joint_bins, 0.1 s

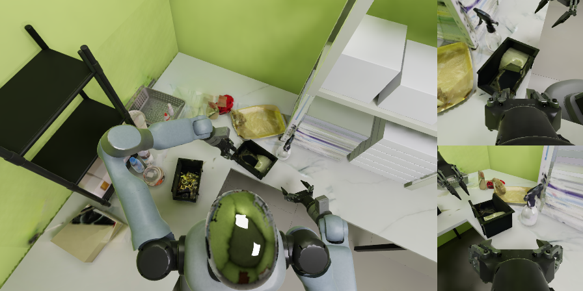R joints -119 70 69 135 26 -29 -30, 293 -326 113, 77 23 -60, 28 -96 -2, 103. L joints 133 67 -80 -89 -70 12 38, 446 -73 119, -11 -54 -83, -98 21 0, 41. Camera -11 46 1205, 43 -3 -90, -5 -100 1

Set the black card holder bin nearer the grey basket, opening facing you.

128 128 128 128 128 128 128 255 130 136 127 136 134 120 137 102
